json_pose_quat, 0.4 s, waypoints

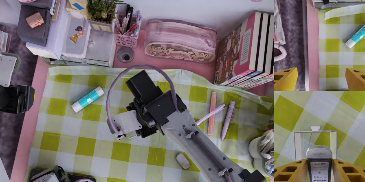R 214 36 91, -8 32 -94, 86 51 10, 29. L 224 342 222, 32 -1 -95, -1 -100 1, 60. Camera 106 16 955, 22 3 -97, 14 -99 0
{"right": {"position": [0.214, 0.036, 0.091], "rotation": [0.115, -0.481, -0.860, -0.122], "gripper": 0.029}, "left": {"position": [0.224, 0.342, 0.222], "rotation": [0.004, 0.987, -0.003, 0.160], "gripper": 0.060}}

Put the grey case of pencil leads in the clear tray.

{"right": {"position": [0.215, 0.032, 0.050], "rotation": [0.131, -0.492, -0.859, -0.060], "gripper": 0.019}, "left": {"rotation": [0.004, 0.987, -0.003, 0.161], "gripper": 0.059}}
